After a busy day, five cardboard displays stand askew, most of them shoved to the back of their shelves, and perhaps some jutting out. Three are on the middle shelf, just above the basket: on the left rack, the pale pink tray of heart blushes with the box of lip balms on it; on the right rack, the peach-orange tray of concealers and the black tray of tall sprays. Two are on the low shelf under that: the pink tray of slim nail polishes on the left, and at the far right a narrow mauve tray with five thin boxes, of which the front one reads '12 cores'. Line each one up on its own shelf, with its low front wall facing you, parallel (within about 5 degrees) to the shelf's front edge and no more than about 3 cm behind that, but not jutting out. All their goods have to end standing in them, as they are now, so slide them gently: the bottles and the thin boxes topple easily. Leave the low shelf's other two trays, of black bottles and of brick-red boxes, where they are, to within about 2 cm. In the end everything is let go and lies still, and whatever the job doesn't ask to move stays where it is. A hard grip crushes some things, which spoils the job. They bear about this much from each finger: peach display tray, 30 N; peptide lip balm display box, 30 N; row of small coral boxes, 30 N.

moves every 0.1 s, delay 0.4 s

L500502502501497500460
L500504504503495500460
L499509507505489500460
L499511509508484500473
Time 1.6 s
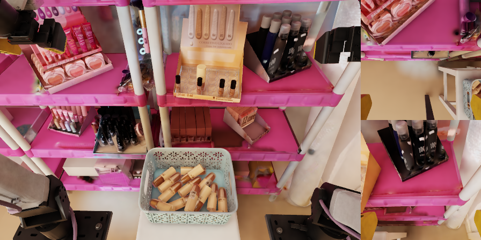C545 R586561362503556583600500497094 L418559368502588548600500497094

L498510512511480501482
L496508515514477502500
L494507518515475502500
L493507519515474503500
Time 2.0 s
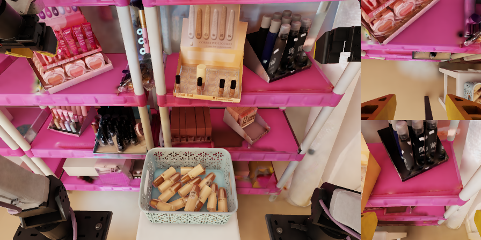C545 R586561362503556583600500497094 L418563369498587548600500504033

L491506520515473503500
L491506519515473504500
L491501514513479503500
L491500512512480503500
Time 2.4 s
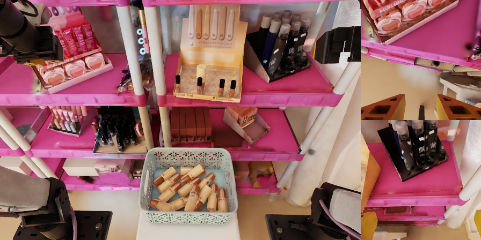C545 R586561362503556583600500497094 L418568372488583554598501520029

L491499510512481504500
L493502509510482504500
L494502506507486503500
L493501506506487503500
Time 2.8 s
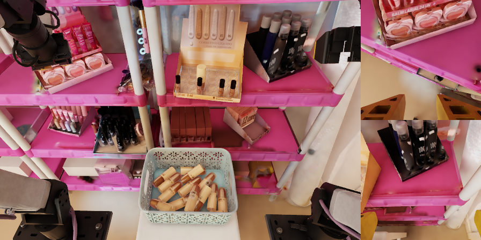C545 R586561362503556583600500497094 L417572377473577558591501541029

L493504506506488503500
L495507505505488504500
L496506503504490503500
L496504503504491503500
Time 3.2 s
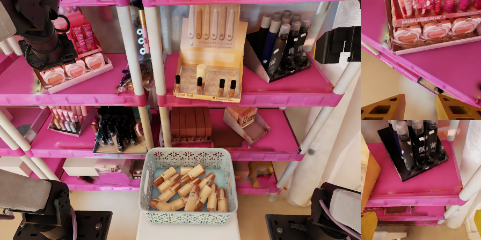C545 R586561362503556583600500497094 L416573380463572559585500552029

L495503503504491503500
L496503502502493502500
L497503501501495502500
L497502499501496502500
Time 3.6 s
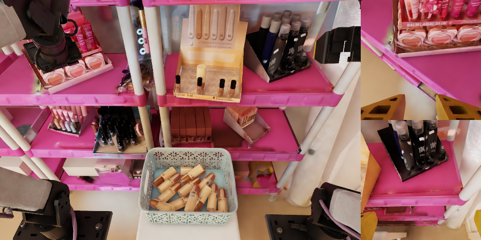C545 R586561362503556583600500497094 L416575381457569559581500559029

L498501499501497502500
L498501499
L498502498
L498502499
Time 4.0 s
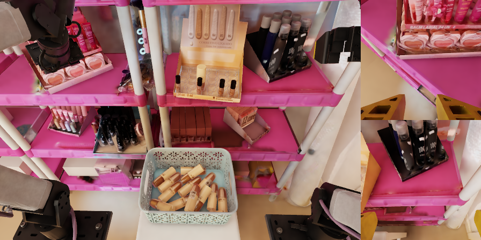C545 R586561362503556583600500497094 L416575382454567558578500562029

L499501499
hold
hold
hold
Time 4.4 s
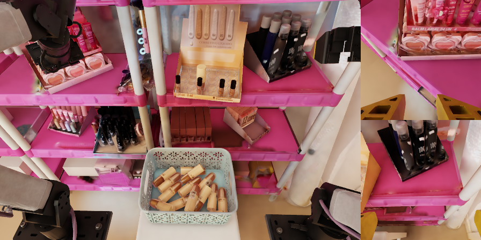C545 R586561362503556583600500497094 L415575382453567558577500563029

hold
L494506501
L488511503
L477520505
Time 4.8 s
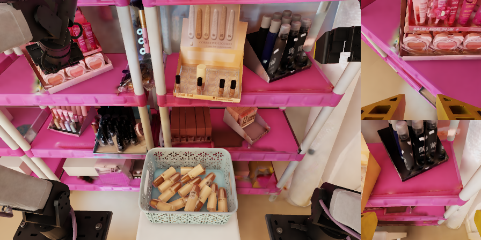C545 R586561362503556583600500497094 L415575381452566558577500564029

L470523507
L474519509501503499500
L477517512502505499500
L476517516503505499500
L477518515503505499500
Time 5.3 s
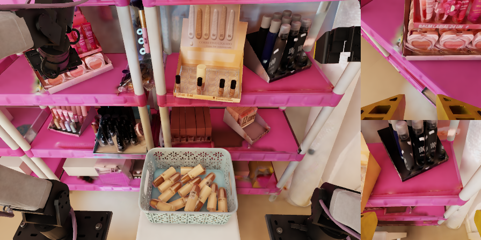C545 R586561362503556583600500497094 L409582381449567554575503566029

L477522519502505499500
L478522522503506499500
L481517522503505499500
L484515522503505499500
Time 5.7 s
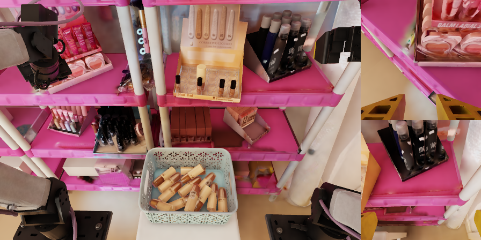C545 R586561362503556583600500497094 L399590383449568553574503567029

L488511522504505500500
L489510521504505500500
L492507515503504500500
L493505513503504500500
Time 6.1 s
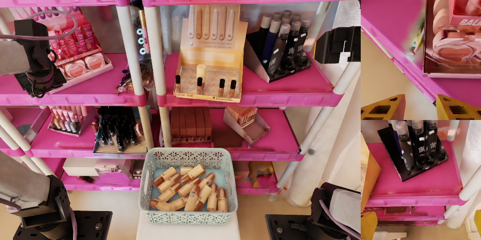C545 R586561362503556583600500497094 L392598387450569553574503567029

L493504512503503500500
L493505511502503499500
L494506510502503499500
L495504509502503499500
